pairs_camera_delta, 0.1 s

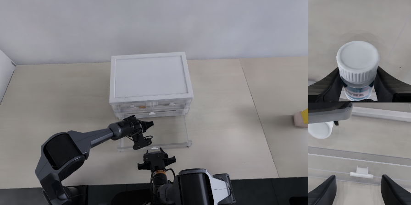R 2 229 835, -12 -44 89, 98 -18 5, 55. L -83 133 882, 0 21 98, -95 30 -6, 35. Camera 888, 0 -45 -89

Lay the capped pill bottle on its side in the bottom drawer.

R: position x=+0 y=+0 z=+0 grip=+1 | L: position x=+2 y=+0 z=+5 rotation rx=+0.7 ry=+0.5 rz=+0.6 grip=-8
